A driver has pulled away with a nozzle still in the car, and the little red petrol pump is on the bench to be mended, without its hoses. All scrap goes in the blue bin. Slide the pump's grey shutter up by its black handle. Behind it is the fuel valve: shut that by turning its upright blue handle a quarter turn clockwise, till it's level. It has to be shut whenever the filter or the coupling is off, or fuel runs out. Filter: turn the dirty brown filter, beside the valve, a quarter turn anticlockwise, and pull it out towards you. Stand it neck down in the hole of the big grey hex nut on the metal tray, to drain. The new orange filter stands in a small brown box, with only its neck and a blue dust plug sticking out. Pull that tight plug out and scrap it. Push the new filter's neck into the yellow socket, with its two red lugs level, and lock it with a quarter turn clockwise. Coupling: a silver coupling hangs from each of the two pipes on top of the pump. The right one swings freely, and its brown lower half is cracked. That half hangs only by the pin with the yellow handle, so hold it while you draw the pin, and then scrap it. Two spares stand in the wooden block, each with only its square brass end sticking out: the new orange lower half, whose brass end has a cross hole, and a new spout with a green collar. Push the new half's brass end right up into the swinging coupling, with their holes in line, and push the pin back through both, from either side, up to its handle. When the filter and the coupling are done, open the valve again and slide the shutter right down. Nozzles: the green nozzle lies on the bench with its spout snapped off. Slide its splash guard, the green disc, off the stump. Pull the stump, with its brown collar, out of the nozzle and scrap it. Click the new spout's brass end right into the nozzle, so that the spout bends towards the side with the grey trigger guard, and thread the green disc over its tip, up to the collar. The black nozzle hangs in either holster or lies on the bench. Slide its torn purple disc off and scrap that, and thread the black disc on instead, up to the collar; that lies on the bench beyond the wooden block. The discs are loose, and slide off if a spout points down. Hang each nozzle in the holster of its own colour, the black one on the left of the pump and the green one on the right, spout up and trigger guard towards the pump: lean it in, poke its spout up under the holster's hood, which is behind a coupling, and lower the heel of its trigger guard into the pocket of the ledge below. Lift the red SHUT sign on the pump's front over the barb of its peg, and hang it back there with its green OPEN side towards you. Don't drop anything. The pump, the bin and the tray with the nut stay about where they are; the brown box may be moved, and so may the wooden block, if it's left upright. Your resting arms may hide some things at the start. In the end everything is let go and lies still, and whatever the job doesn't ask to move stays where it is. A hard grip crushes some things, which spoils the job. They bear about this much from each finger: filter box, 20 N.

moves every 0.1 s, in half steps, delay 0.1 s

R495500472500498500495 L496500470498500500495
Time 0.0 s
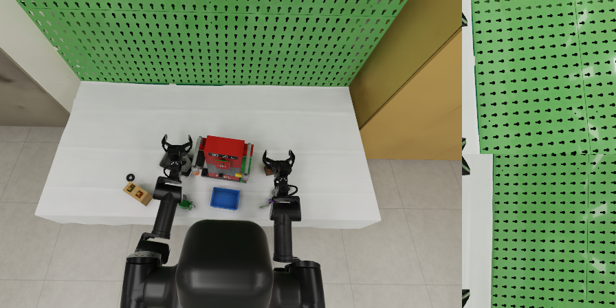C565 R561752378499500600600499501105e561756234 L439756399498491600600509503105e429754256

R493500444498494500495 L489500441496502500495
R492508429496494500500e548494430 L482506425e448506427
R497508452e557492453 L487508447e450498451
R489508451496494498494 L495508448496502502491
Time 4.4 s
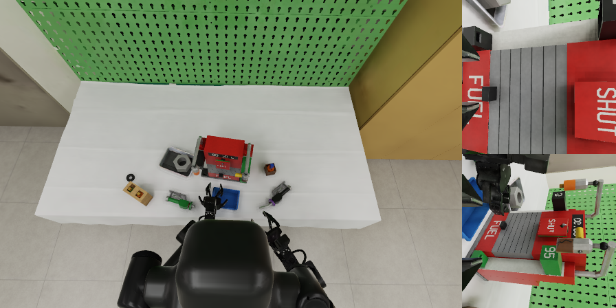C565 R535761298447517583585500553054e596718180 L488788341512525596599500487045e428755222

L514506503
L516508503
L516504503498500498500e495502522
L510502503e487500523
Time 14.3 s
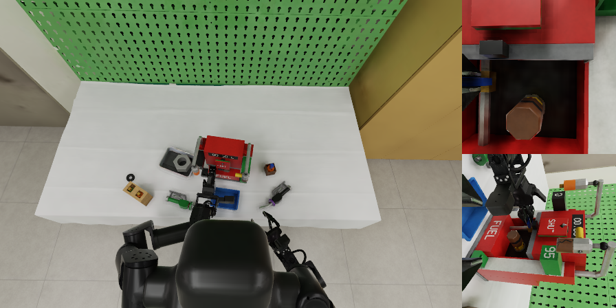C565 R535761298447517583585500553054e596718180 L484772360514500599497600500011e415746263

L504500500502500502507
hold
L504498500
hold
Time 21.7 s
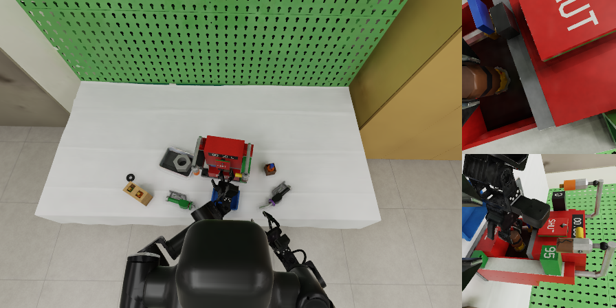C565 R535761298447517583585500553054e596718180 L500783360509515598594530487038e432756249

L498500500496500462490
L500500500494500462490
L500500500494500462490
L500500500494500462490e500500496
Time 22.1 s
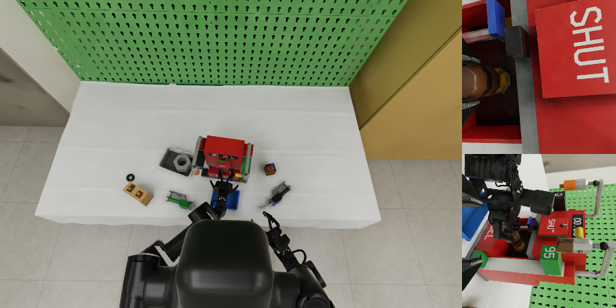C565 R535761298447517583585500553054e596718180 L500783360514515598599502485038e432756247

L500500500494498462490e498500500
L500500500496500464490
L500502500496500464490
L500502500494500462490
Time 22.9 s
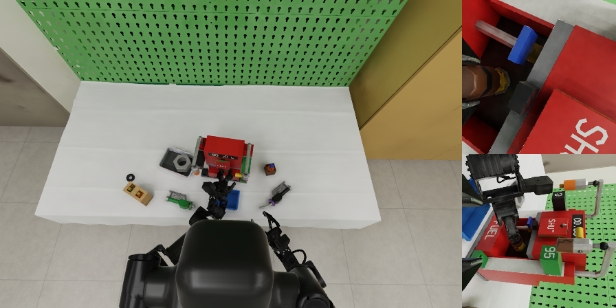C565 R535761298447517583585500553054e596718180 L500783360522513597584447488038e435757244

L500500500494500464490
L500502500494500462490
L500502500497500478490e500500502
Le496498508
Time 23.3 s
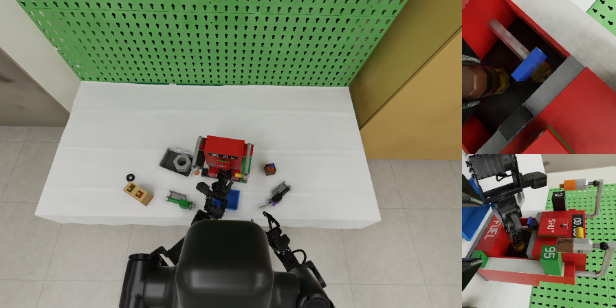C565 R535761298447517583585500553054e596718180 L500782360525510596569428490038e436757243

hold
hold
hold
L495502472
L491502441
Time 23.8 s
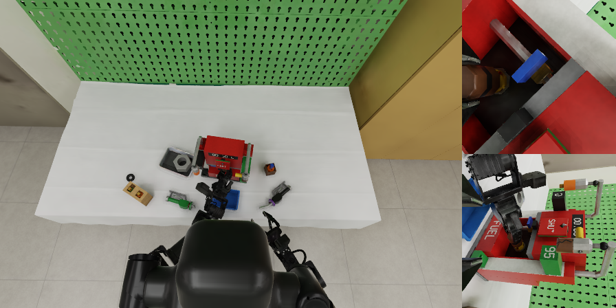C565 R535761298447517583585500553054e596718180 L500782359525510596569428489038e434757241

L490504423
L495504448
L489506447494498500490e467494476
L477500439490496497490e456490468
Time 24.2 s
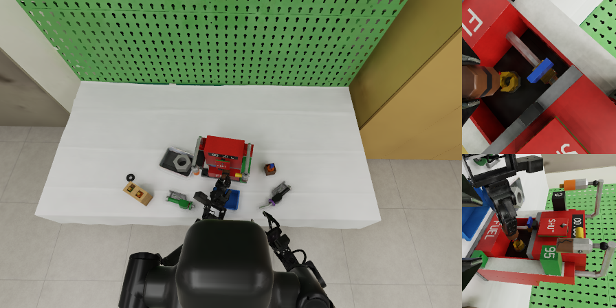C565 R535761298447517583585500553054e596718180 L497782348523511597569428492038e429756234

L465500440478494493490
L448500451468490490490
L442494463468488490490
L442494469468486492490
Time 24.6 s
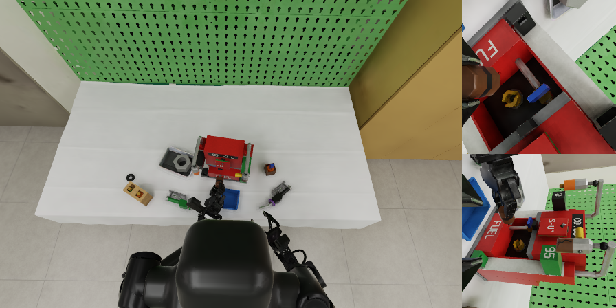C565 R535761298447517583585500553054e596718180 L488783338518529594565425511038e419753228

L443492471468486492490
L443490475468488490490
L441492477468488490490
L439490479468486490490
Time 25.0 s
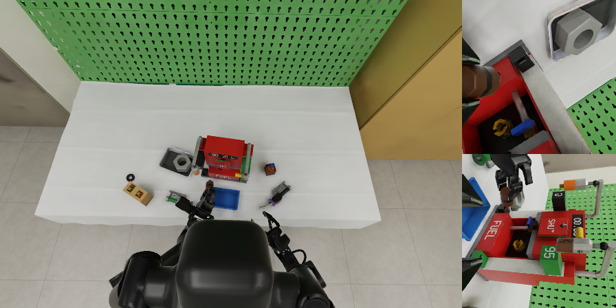C565 R535761298447517583585500553054e596718180 L476783332511551585557427537038e411750226

L441490483468486490490
L443488487468488492490
L442488501468488492490
L445486515470486492490
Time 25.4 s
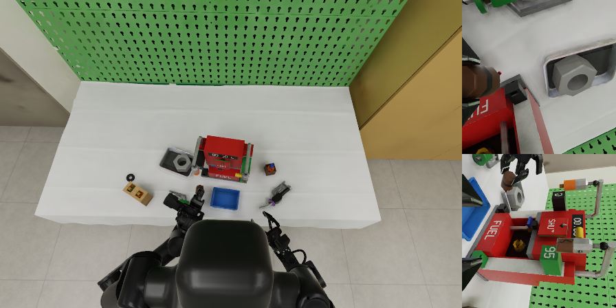C565 R535761298447517583585500553054e596718180 L465783328508572569548436560038e405747228

L448484539472486493490e500504544
L453484558472486491490
L470484546486490495490
L475482553490492495490
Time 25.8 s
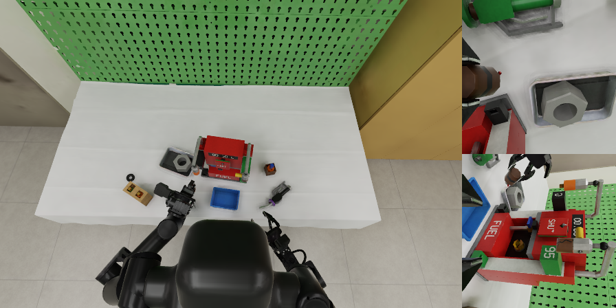C565 R535761298447517583585500553054e596718180 L456781336506583556539447575038e404747237

L477494555478490493490
L471486565482488495490
L476486567482490495490e502488582
L474490569476490493490e499478592
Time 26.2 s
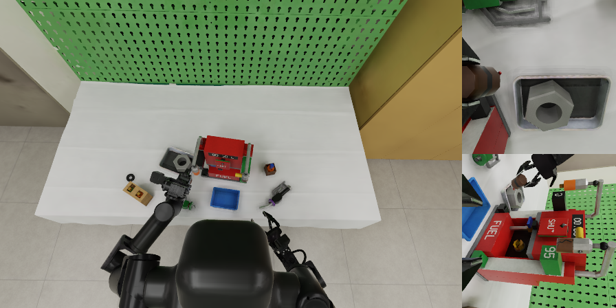C565 R535761298447517583585500553054e596718180 L452781345507591541531459586038e406746249

L473486561484492495490
L475486563484490495490
L477494563474488493490
L481488557482490495490e480442583
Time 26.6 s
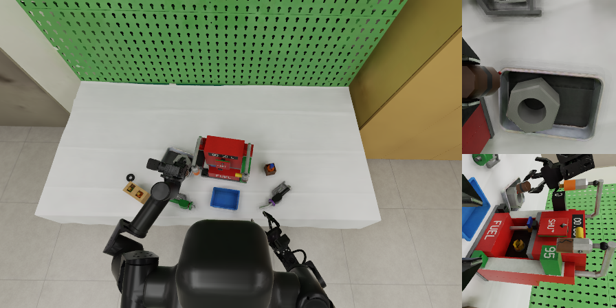C565 R535761298447517583585500553054e596718180 L448781356511596524522474594038e406741265

L471484559484492499490
L477492553480492497490
L477488553482492497490
L486490533490496499490e496456544
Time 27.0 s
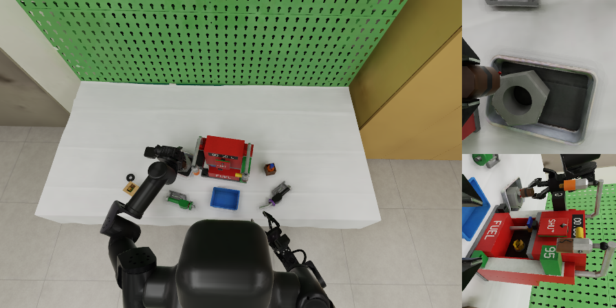C565 R535761298447517583585500553054e596718180 L443780366513599511516487598038e405731279

L487492527494496500490
L487496525490496499490
L493496526490496497490
L499496522492496498490e506468530
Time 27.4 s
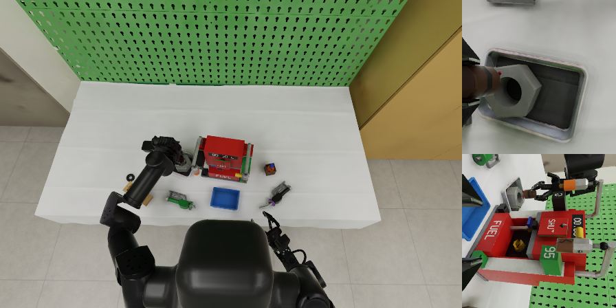C565 R535761298447517583585500553054e596718180 L440779371513599505513493599038e406724286

L497498516494498498490e501466526
L489496517496498502490
L489496515494498502490
L499498514494498498490
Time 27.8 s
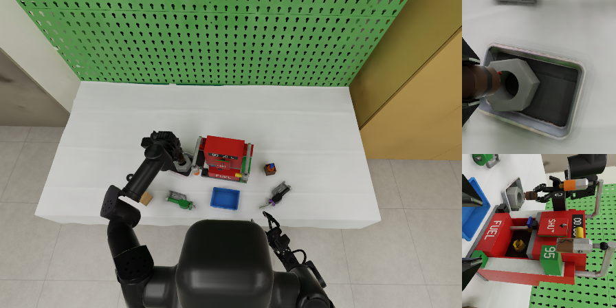C565 R535761298447517583585500553054e596718180 L439779374514599501511498599038e407719291

L501498512496498498490e503472520
L502498506e497476514
L492496506
L496500502
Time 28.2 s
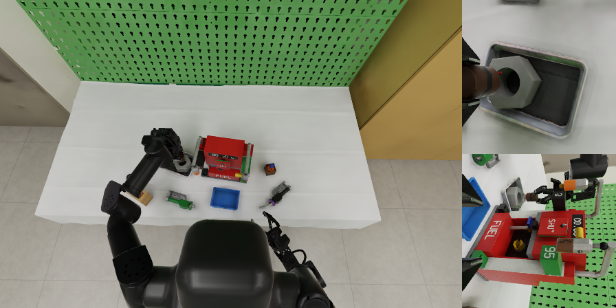C565 R535761298447517583585500553054e596718180 L439779376515599499510499599038e409717293

hold
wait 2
L496524502502500498490
L492546504504500494490
L494558496
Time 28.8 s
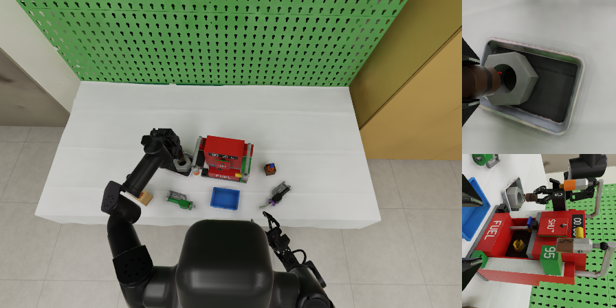C565 R535761298447517583585500553054e596718180 L438783377517599502510497599038e409717293

L500550494
L506540496
L506532496
L504530496
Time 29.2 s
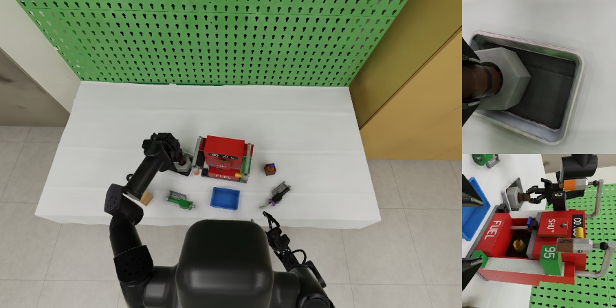C565 R535761298447517583585500553054e596718180 L438789377518598502510496599038e410719293

L500532492
L499534490
L497534488
L495536486
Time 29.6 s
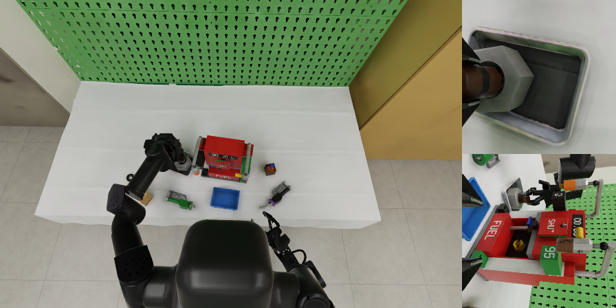C565 R535761298447517583585500553054e596718180 L439793378518598503510495599038e412720294

L497530488
L501526490
L501524490
L499522488
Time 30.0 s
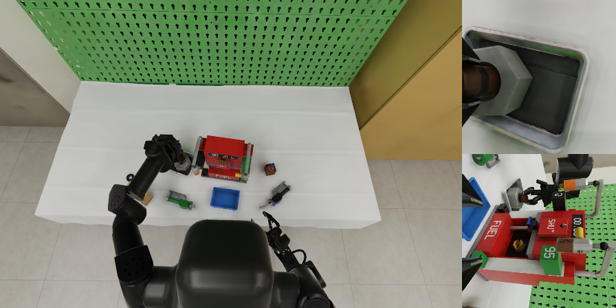C565 R535761298447517583585500553054e596718180 L438794378518598503510495599038e413720294

L499522488
L501522486
L501522486496500502518
L501522486496500502518
L501520486496500502516
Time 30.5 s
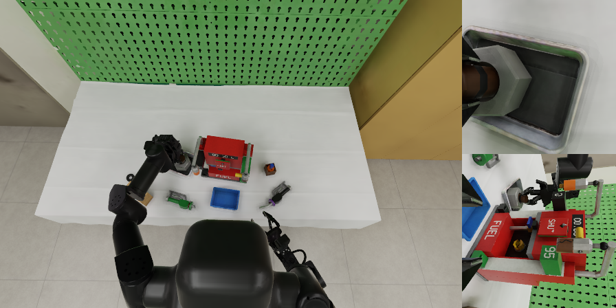C565 R535761298447517583585500553054e596718180 L438797376518598501510497599052e413721293

L502504496500500500506
hold
hold
hold
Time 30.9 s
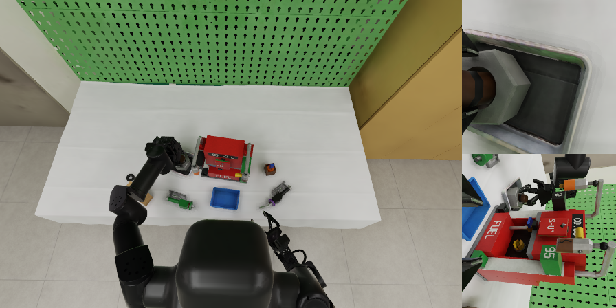C565 R535761298447517583585500553054e596720181 L438797376518598501510497599055e412721293

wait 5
R513510527498504500500 L500480500
R523520553496508498500 L500460498502502500500
R529518568496510498500 L500450500
R522508547498508500500 L500466500502502502500
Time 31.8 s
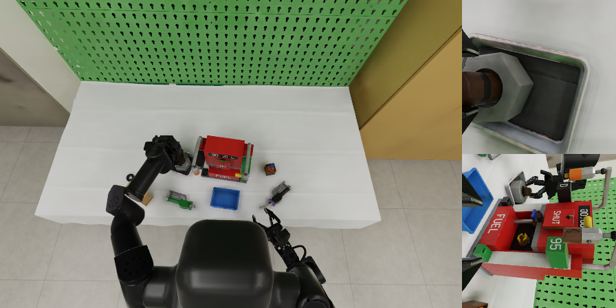C565 R538765306451521584587501550054e596723184 L438791375517598501511497599055e410720292

R522508547500508498493 L500480496508508502500
R527518557496510498493 L501484486512514505500
R529518568496510498495 L499488480514514505500
R519508549498506500500 L501494486510508503500
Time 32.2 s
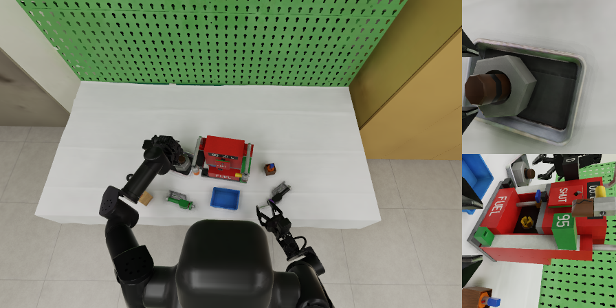C565 R543769316456524587589501545048e595730189 L439787374515599508518489598055e404720288

R519508549498508500500 L499496482510510505500e469490480
R525516557496510498500 L501492480514516505500e461486476
R529516568498510498500 L499492476516518507500
R520508547500506500500 L499498482510512505500
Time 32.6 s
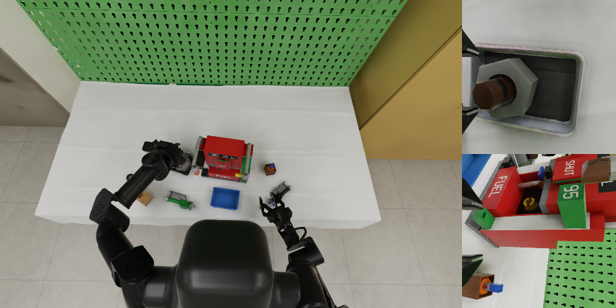C565 R548772327462527588592501540047e594736197 L438785371513598517527480594055e398718284

R518510547498506500493 L501500478508512504500
R523518557494510498493 L501496478514514507500
R528516570496512498495 L501496472516516507500
R518506547500506500500 L501500478508512504500
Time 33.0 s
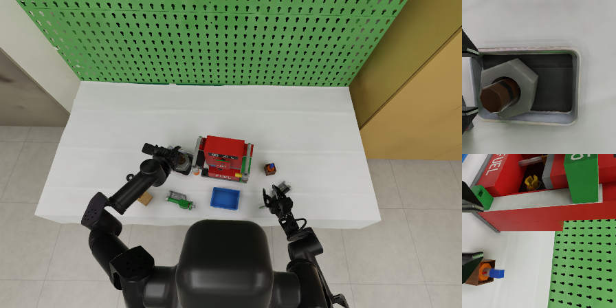C565 R553776337467531589594501534041e593741205 L439783367511596526537472589055e392717279

R518508547498506500500 L501500480508512504500
R523518557496508500500 L503494480516516505500
R527516567496510498500 L501496472516518505500
R518510547498508500500 L499502476508512504500
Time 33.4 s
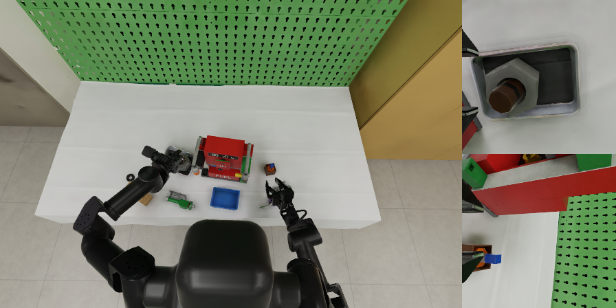C565 R557780347473534590596500529040e591745213 L439782364511593534546465582055e387716274

R516506547498506500493 L501500478508512504500
R523516557496508500493 L503496478514514505500
R526514569496510498495 L501496472516516507500
R516510547498508500500 L501502478508512504500
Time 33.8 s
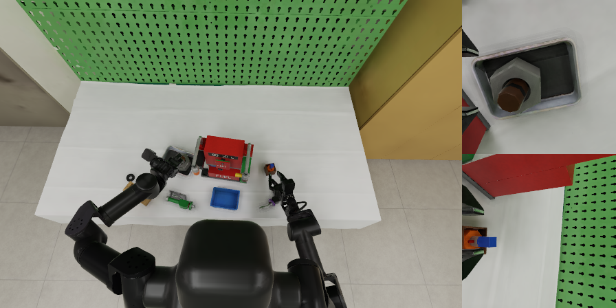C565 R562783358478537590597500524034e589748222 L439780360511590542555459573055e383713269

R505498522 L501500472512516505500
R500500506 L504492466522524509500
L502494454523526511500
L502494454524526509500
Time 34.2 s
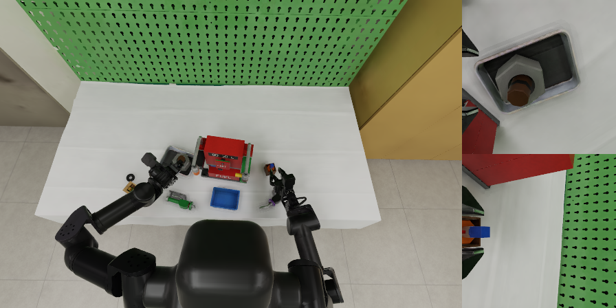C565 R563783360479537590597501522034e588749226 L440778356513583554567452557055e378709262

L500496454522526509500
L500496456521526511500
L502496454521526511500
L502496454522526509500
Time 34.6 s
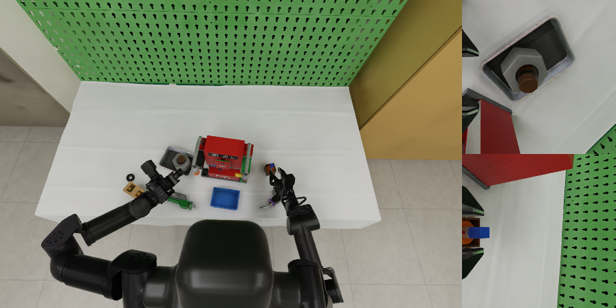C565 R563783361479537591597501522034e588749226 L441775348519573566579449533055e373703255

L500496456524524509500
L498496456524524509500
L500498454522524509500
L498498456521524511500
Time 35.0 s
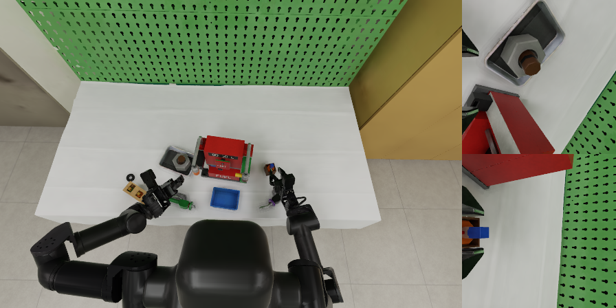C565 R563783361479537591597501522034e588749226 L441771341528560575586450507055e371697248

L500498454521524511500
L500496456522524509500
L500498456522524509500
L496498458521524511500
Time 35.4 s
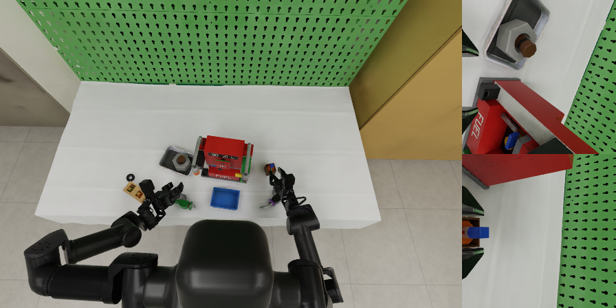C565 R563783361479537591597501522034e588749226 L443768332541545579588459478055e369692244

L496500458521524511500
L496498460524524509500
L496498458522524509500
L494498460521522511500
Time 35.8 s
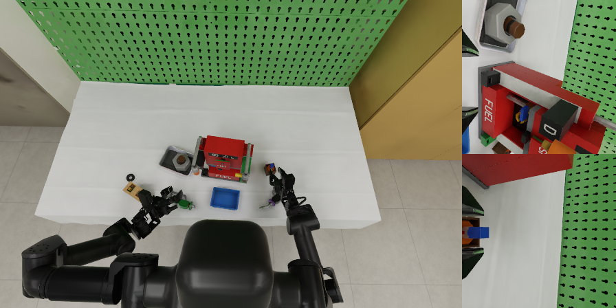C565 R563783361479537591597501522034e588749226 L444765325552535578585469457055e369690242

L496496462523522511500
L496498462524524509500
L493504476512514507500
L493504480510510507500
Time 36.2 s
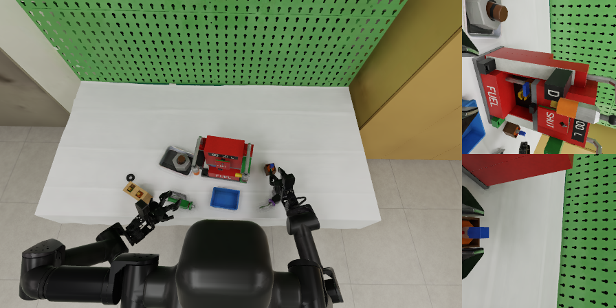C565 R563783361479537591597501522034e588749226 L443764319562526574579482441055e368689241

L499496476516514507500
L497500478514514507500
L499502488506508502500
L499502490506506502500
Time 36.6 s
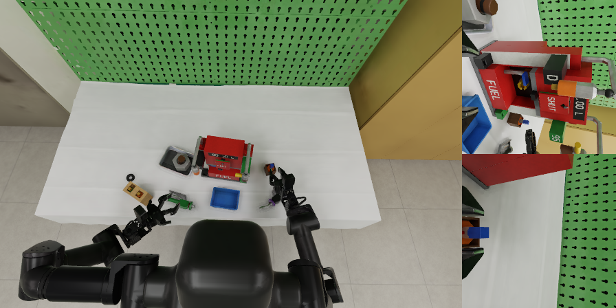C565 R563783361479537591597501522034e588749226 L444762315568522570573491432055e368689241

L501500486508508502500
L499500486508508504500
L501500486510510505500
L499500486510510503500
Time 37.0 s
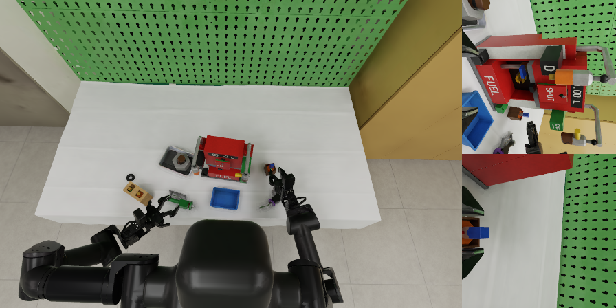C565 R563783361479537591597501522034e588749226 L444761312572518567568498427055e368689241

L499502490506506502500
L500504496
hold
hold
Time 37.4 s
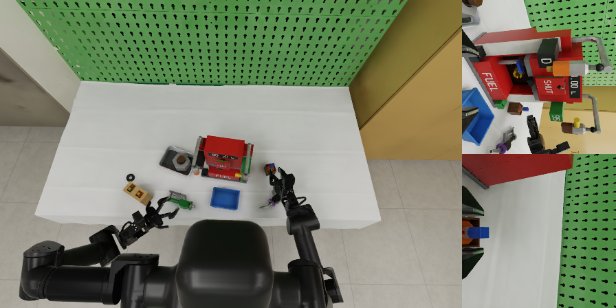C565 R563783361479537591597501522034e587749227 L444761311574517566566501425055e369689241

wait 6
R497520518
R492540538
R488536539
R490520536
R492510530
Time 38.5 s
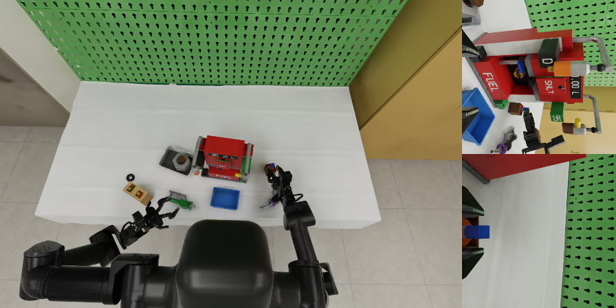C565 R561790368480537591598500522034e584751233 L444761311573517566566501425055e369690241

R493508526
R495504514
R498500504
hold
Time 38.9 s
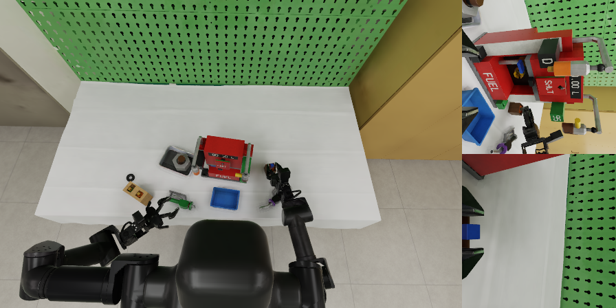C565 R561791371480537591598501522034e583751236 L444761311573517566566501425055e369690241

hold
R498500500498500498467
R500500500498500498467
R500496502500500500480
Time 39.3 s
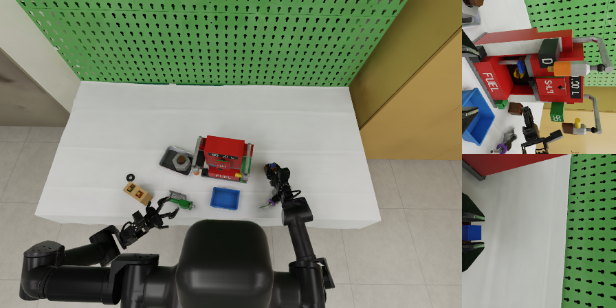C565 R560791371480538590598500522016e583751236 L444761311573517566566501425055e369690241

R502498500500500500485
R502498500500500500485
R502498500500500500485
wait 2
R500482500
R500464500
R502454500
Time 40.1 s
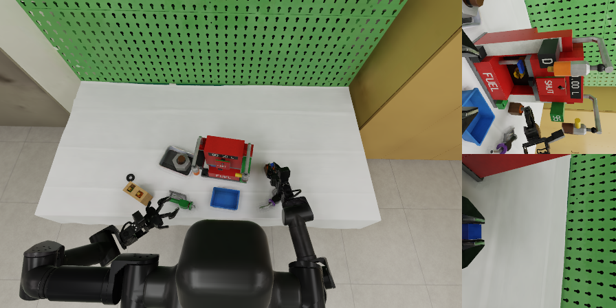C565 R560787371479538590597500522016e584751236 L444761311573517566566501425055e369690241

R502456498
R502450498
R502442500
R502462500
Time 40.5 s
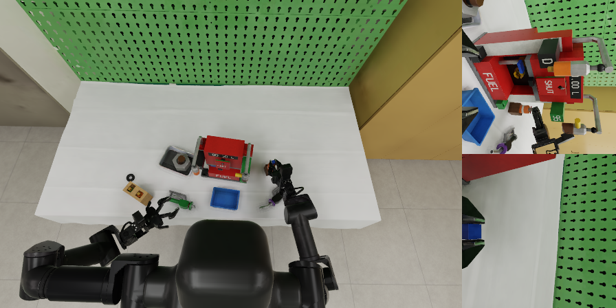C565 R560777371479538590597501522016e586750236 L444761311573517566566501425055e369690241

R502486500
hold
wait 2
R487498489493496510490 L528508499493496490500
R471492478487492521490 L556518501483492481500
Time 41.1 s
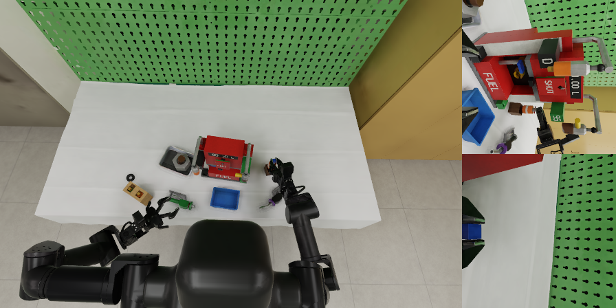C565 R559775370477539589597504523016e587750236 L445762312572517567568498427055e369692241

R475490483489492519490 L558514495485496481500
R475490485489492519490 L558512497487496481500
R467490478485490523490 L564520499483494479500
R473486485489492517490 L558514495485496481500
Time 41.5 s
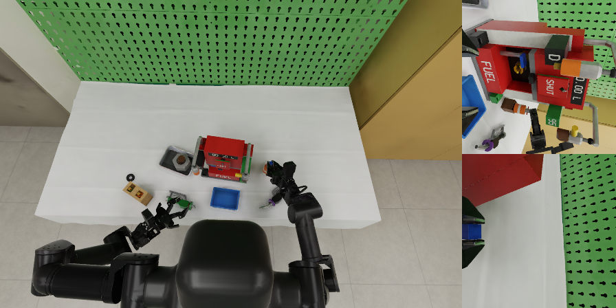C565 R553774365465544583593522528016e587750236 L457766312572515568570480431055e371700243

R475484487491492518490 L556514497485494481500
R467484480487490523490 L564518499483492477500
R473486487489492519490 L558514495487496481500
R473484487489492519490 L556516495485496481500
